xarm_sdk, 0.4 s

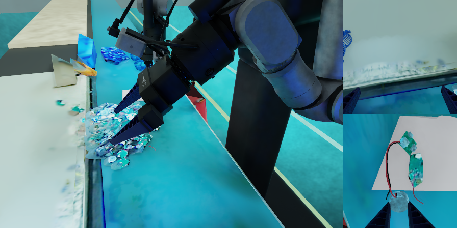R 240 -354 68, 0 0 -100, 100 -8 0, 22. L 438 234 237, 80 -9 -59, -14 -99 -5, 103. Camera 445 614 481, -24 -82 -52, -96 28 0
right.set_servo_cartesian([240.2, -354.0, 67.8, -180.0, 0.1, 85.6])
right.set_gripper_position(182)
left.set_servo_cartesian([438.2, 233.7, 236.8, -175.5, -53.8, -11.8])
left.set_gripper_position(850)

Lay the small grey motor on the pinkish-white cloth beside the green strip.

right.set_servo_cartesian([240.1, -354.8, 58.7, -179.9, 0.3, 85.5])
right.set_gripper_position(92)
